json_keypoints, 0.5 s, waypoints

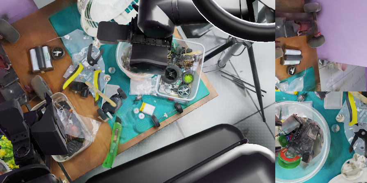R 420 -125 108, -2 2 -100, 81 -59 -3, 31. L 465 213 180, 80 -16 -59, -19 -98 0, 105. Camera 168 58 1246, 16 -9 -98, -51 -86 0
{"right": {"points": [422.9, -127.7, 227.9, 400.0, -110.1, 108.7, 441.0, -140.2, 107.3]}, "left": {"points": [369.1, 232.1, 250.6, 452.7, 152.2, 180.5, 476.4, 274.5, 180.1]}}

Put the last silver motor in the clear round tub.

{"right": {"points": [352.4, -74.1, 265.9, 341.7, -72.8, 144.4, 382.5, -85.3, 148.3]}}
